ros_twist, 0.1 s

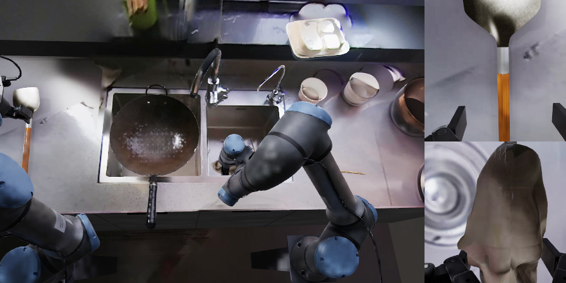R 406 -179 4, 0 0 -100, -99 11 0, 73. L 490 602 313, 1 0 -100, 9 -100 0, 88. Camera 0 0 1396, 36 -9 -93, -4 -100 8

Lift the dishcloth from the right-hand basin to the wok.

right_twist: {linear: {x: 0.000, y: 0.000, z: 0.000}, angular: {x: 0.00, y: 0.00, z: 0.00}}
right_gripper: {position: 0.074}
left_twist: {linear: {x: 0.000, y: 0.000, z: 0.000}, angular: {x: 0.00, y: 0.00, z: 0.00}}
left_gripper: {position: 0.088}
